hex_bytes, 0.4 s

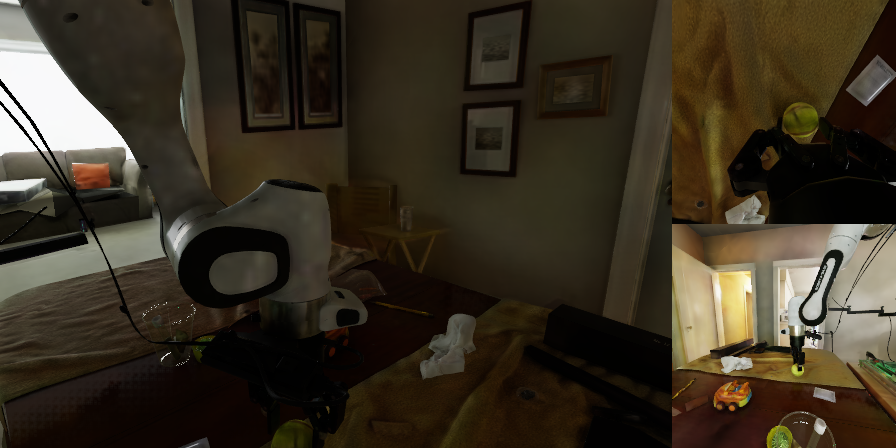R -53 424 439, -2 100 -3, -90 0 44, 68. Camera 480, 0 27 96, 100 -1 0

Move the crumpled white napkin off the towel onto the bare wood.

8038017FE80580181007C
